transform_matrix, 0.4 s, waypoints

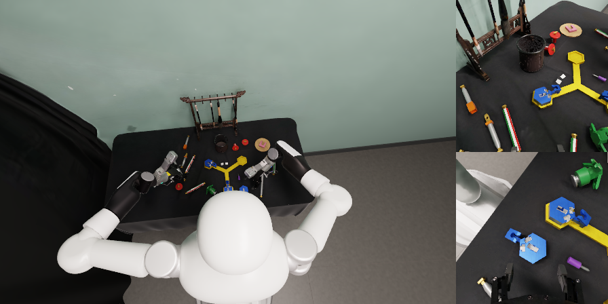R 379 -122 74, -34 52 -78, 84 54 0, 63. L 448 249 148, 48 -51 -71, -73 -68 0, 56. Camera 0 -2 1267, 44 0 -90, -5 -100 -2
right matrix: -0.425 0.841 -0.336 0.379 0.658 0.542 0.523 -0.122 0.622 0.001 -0.783 0.074; gripper: 0.063
left matrix: 0.483 -0.730 0.484 0.448 -0.518 -0.684 -0.514 0.249 0.706 -0.003 -0.709 0.148; gripper: 0.056

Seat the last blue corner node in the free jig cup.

right matrix: -0.446 0.827 -0.343 0.380 0.658 0.563 0.501 -0.123 0.607 -0.002 -0.795 0.071; gripper: 0.064
left matrix: 0.497 -0.711 0.498 0.449 -0.499 -0.703 -0.506 0.256 0.710 0.004 -0.704 0.151
